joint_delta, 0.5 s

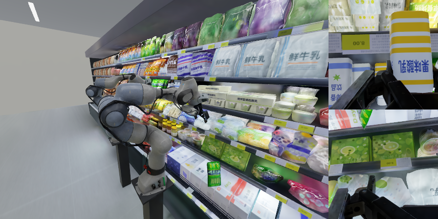R joints -3 -62 -7 -159 -5 126 -5, 351 -428 671, 47 -2 -88, 3 100 -1, 88. L joints -30 -62 -3 -154 47 132 -60, 377 247 798, 84 14 -52, -15 99 3, 46. Camera -353 -946 993, 56 78 -27, 81 -58 0

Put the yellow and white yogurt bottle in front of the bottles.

R500500500500500500500501 L501596572601518567549460
